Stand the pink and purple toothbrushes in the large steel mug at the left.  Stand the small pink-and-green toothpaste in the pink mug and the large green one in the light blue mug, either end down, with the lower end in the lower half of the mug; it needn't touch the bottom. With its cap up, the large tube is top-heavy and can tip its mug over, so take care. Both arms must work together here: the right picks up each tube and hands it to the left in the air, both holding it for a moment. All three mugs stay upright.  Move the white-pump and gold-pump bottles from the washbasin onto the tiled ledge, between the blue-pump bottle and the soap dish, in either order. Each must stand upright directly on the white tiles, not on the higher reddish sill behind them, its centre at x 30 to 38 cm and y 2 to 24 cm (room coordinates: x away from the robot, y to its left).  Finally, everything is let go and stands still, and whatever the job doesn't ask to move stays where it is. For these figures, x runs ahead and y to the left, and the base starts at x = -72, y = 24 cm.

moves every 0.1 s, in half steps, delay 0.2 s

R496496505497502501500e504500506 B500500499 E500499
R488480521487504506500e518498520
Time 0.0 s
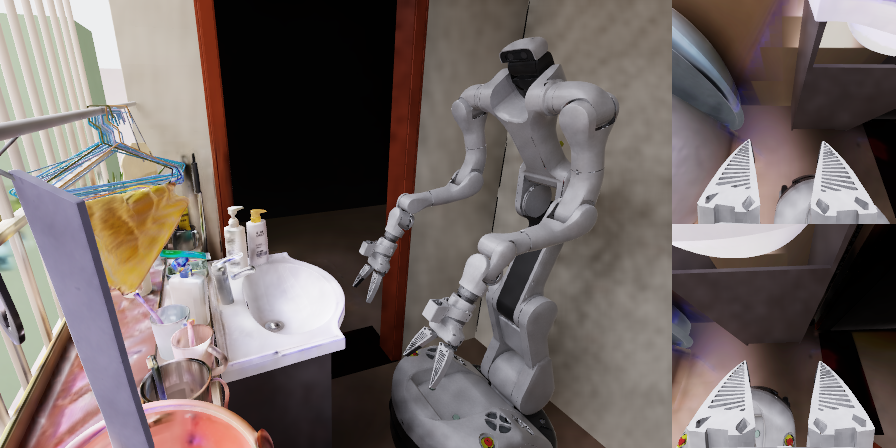C520 R523691565456588481465503594119e635583598 L557688456451585482463498593119e673584489 E500536

R473454550475508516500e536496539
R464418578467510524500e557490558
R462376607468506533500e569482571
R467332628473498543500e579472581
R483296630481488551500e583462587
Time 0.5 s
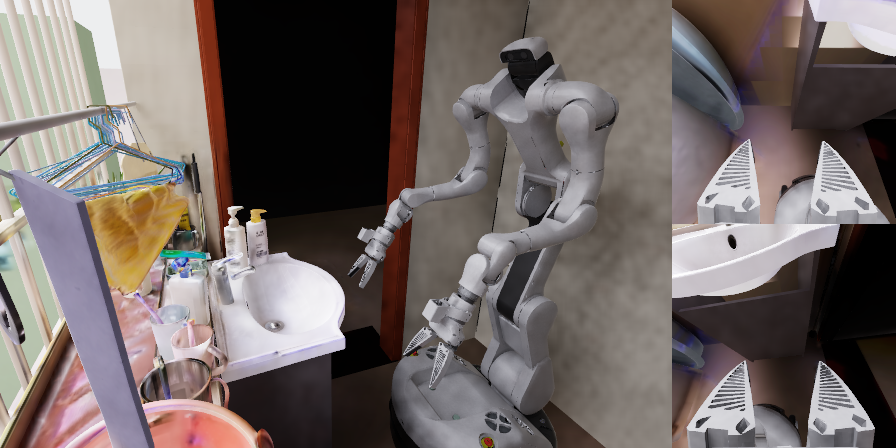C520 R513674580441574467469517594119e643581608 L557687456451585482463498593119e673584489 E500536

R506276614492478550500e581452586
R531278582501470548500e572448581
R546304547506468541500e562448568
R550352521508470529500e547454552
R539412504506480517500e529470532
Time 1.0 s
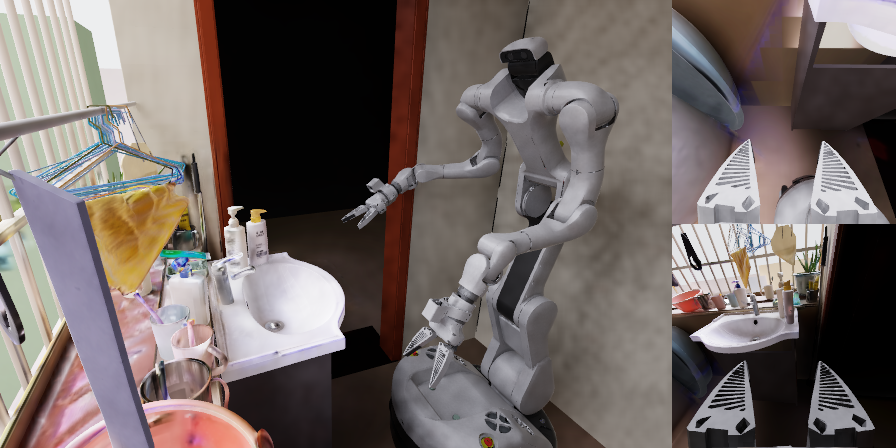C520 R514620606424541449447507585119e659572625 L557687456451585482463498593119e673584489 E500536

R520464497502492507500e515486512
R507492498
hold
hold
hold
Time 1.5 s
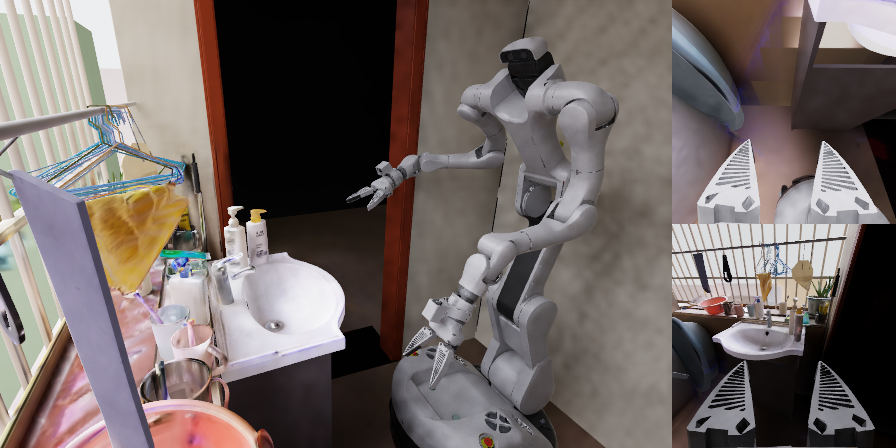C520 R518609607426537444440500580119e664567631 L557687457451585482463498593119e674583489 E500536

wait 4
L490486486500500506500e507498492
L465442446500502522500e526492469
L433372400496508544500e550480440
L412294377490518560500e567464418
L407228395484530566500e574450406
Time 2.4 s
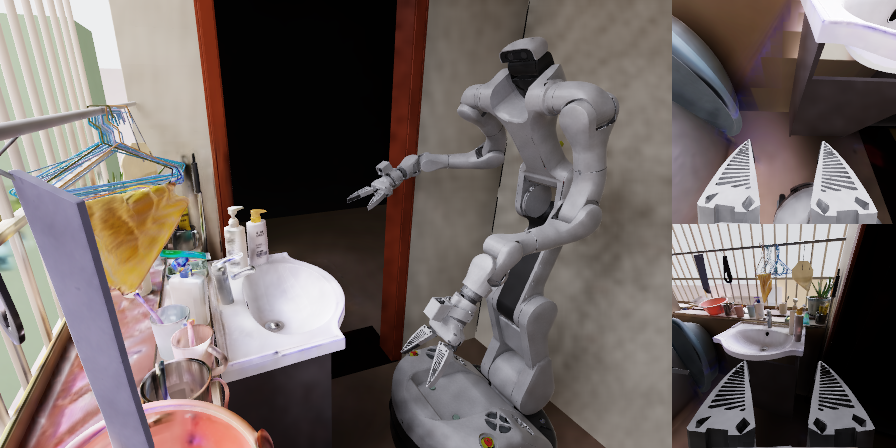C520 R519609607426537444440500580119e664567631 L550675447438577484466492594119e679581483 E500536

L418188439479540567500e568440406
L440190495477546560500e558436415
L466244534478544547500e543442431
L485338539485530529500e525460456
L497436520494514511500e510482480
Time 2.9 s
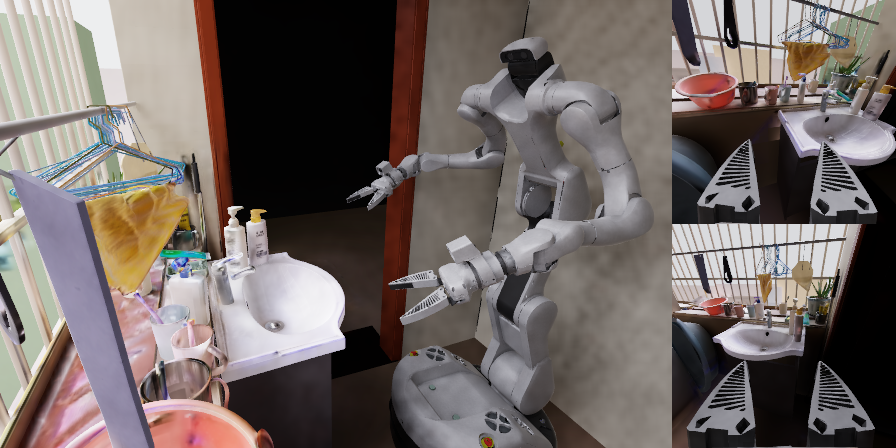C520 R519609607426537444440500580119e664567631 L532605437405532503502497600119e692570465 E500536

L500486506
hold
hold
hold
hold
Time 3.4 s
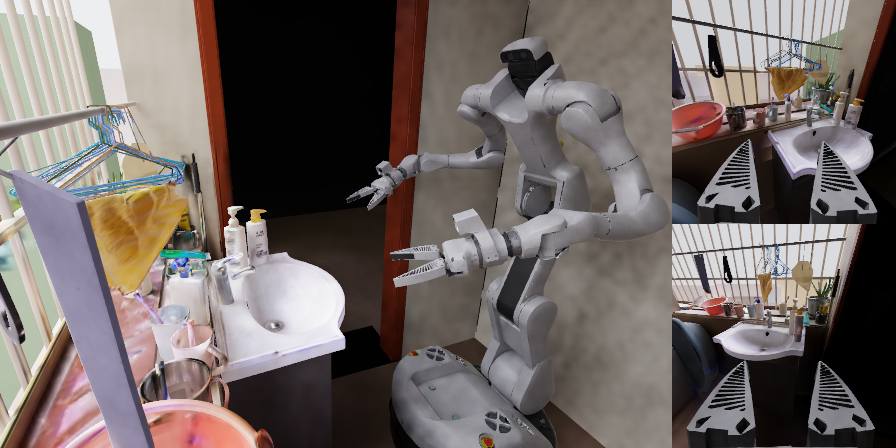C520 R518609606426537444440500580119e663567630 L531596440404528508508500600119e694566461 E500536

B505500500
B510500500
B515500500
B519500500
B522500500
B523500500
B523500500
B523500500
B523500500
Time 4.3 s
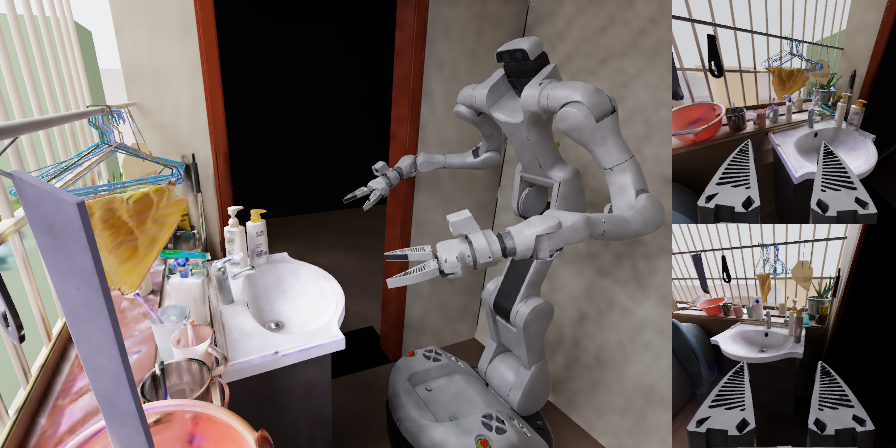C520 R513609605426537444440500580119e659567629 L526596438404528508508500600119e689566459 E500536

B523500500
B523500500
B523500500
B523500500
B523500500
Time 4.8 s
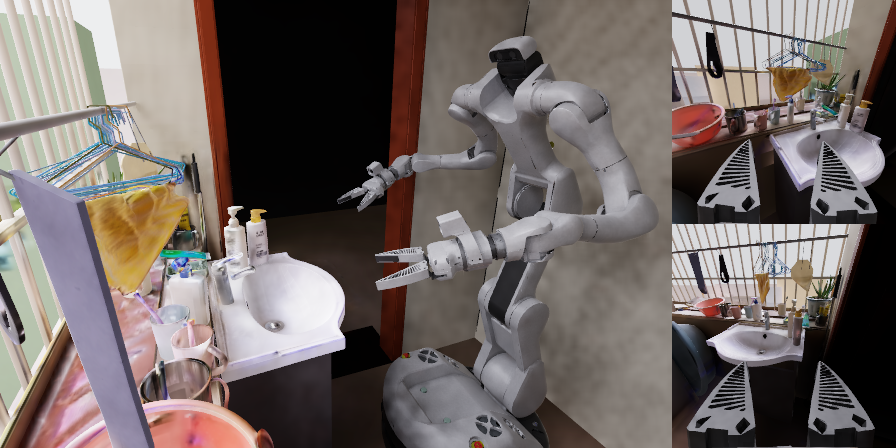C520 R507609602426537444440500580119e653567627 L520596435404528508508500600119e683566457 E500536

B523500500
B523500500
B523500500
B523500500
B523500500
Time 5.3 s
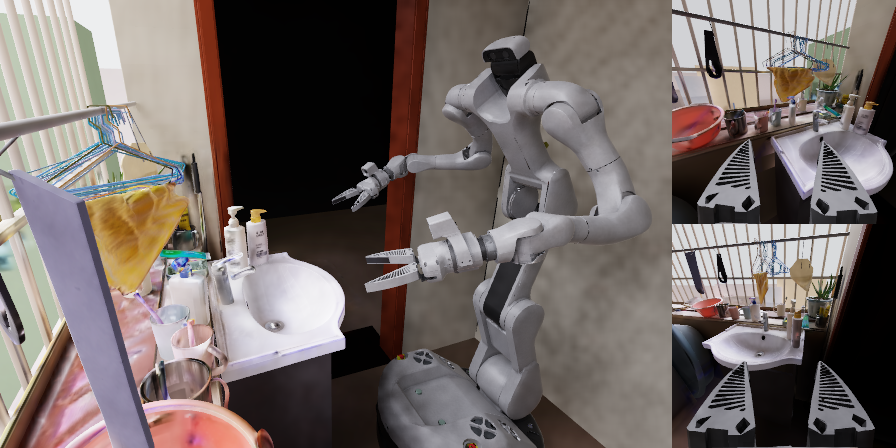C520 R502609600426537444440500580119e647567624 L514596433404528508508500600119e677566454 E500536

B523500500
B523500500
B523500500
B523500500
B523500500
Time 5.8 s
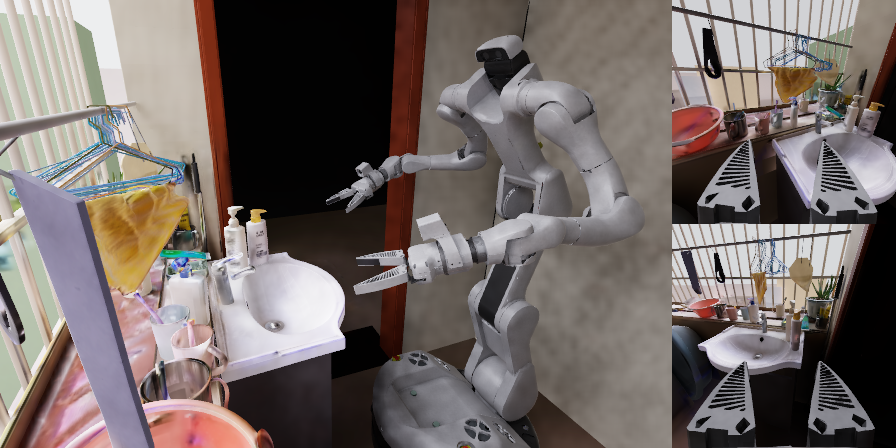C520 R496609598426537444440500580119e641567622 L508596431404528508508500600119e671566452 E500536

B523500500
B522500500
B522500500
B522500500
B523500500
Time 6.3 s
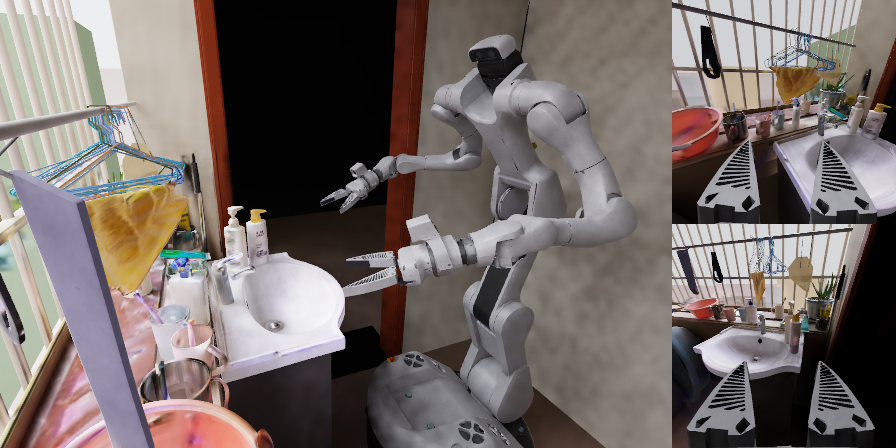C520 R490609596426537444440500580119e635567620 L503596429404528508508500600119e666566450 E500536

B523500500
B523500500
B523501500
B523501500
B523501500
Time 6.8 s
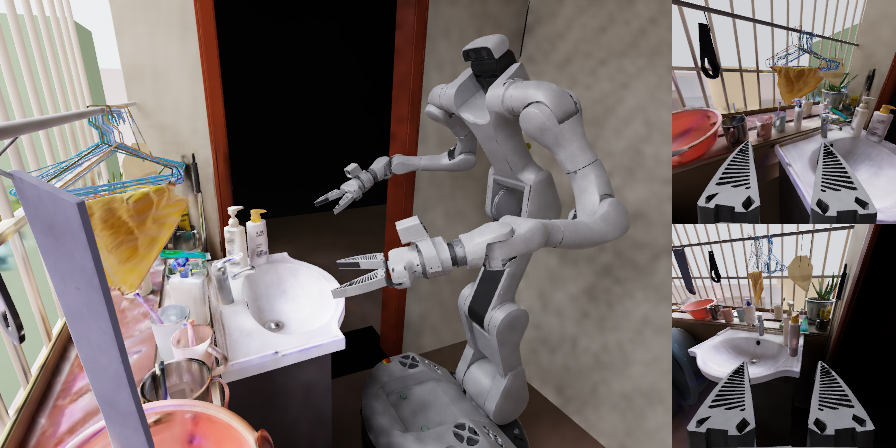C520 R484609593426537444440500580119e629567618 L497596426404528508508500600119e660566448 E500536

B523501500
B523501500
B523501500
B523501500
B523501500
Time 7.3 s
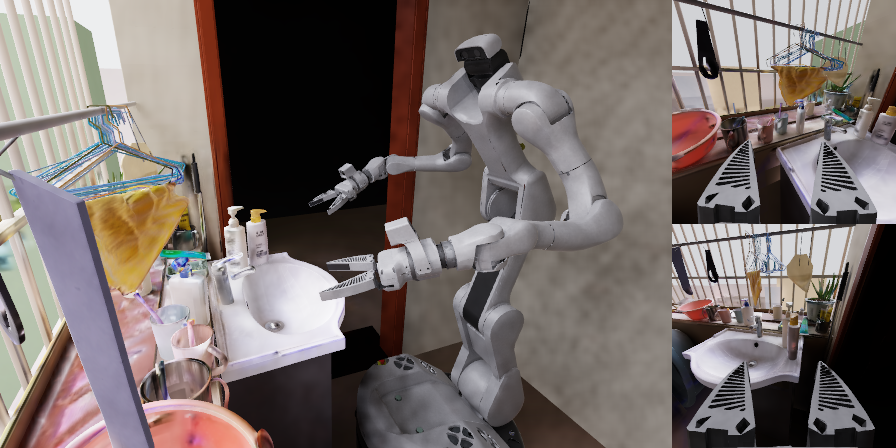C520 R478609591426537444440500580119e623567615 L491596424404528508508500600119e654566446 E500536

B523501500
B523501500
B523501500
B523501500
B523501500
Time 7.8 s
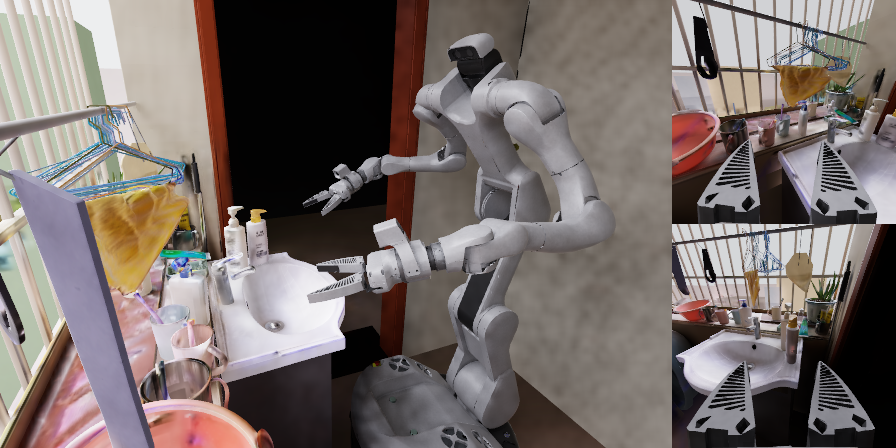C520 R472609589426537444440500580119e617567613 L484596422404528508508500600119e647566443 E500536

B523501500
B523501500
B523501500
B523501500
B523501500
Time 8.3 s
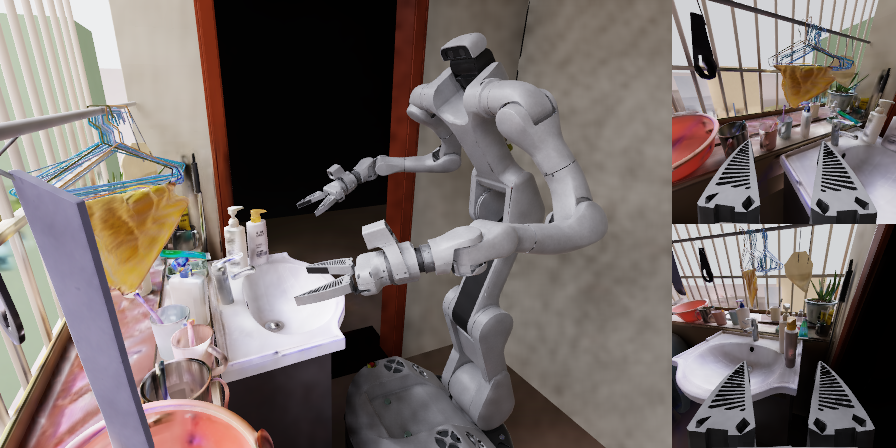C520 R466609587426537444440500580119e611567611 L479596420404528508508500600119e642566441 E500536

B523501500
B523501500
B522501500
B522501500
B522501500
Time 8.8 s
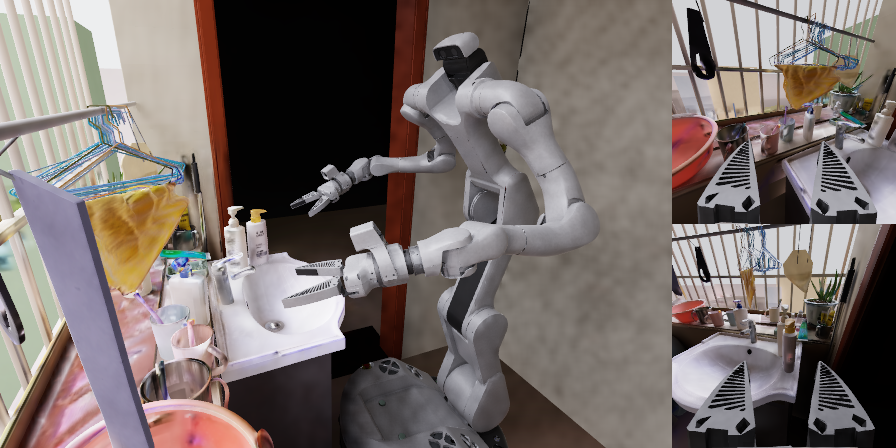C520 R460609584426537444440500580119e605567609 L472596417404528508508500600119e636566439 E500536

B523501500
B523501500
B523501500
B523501500
B523501500
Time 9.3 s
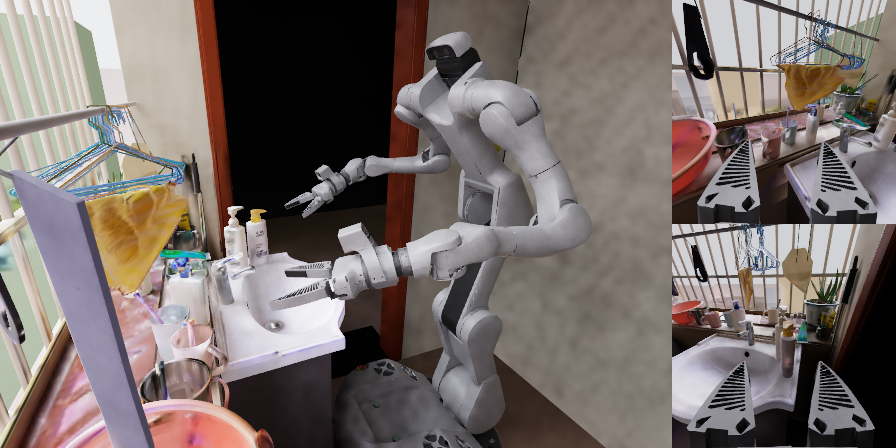C520 R455609582426537444440500580119e600567607 L467596415404528508508500600119e630566437 E500536

B523501500
B523501500
B523501500
B523501500
B523501500
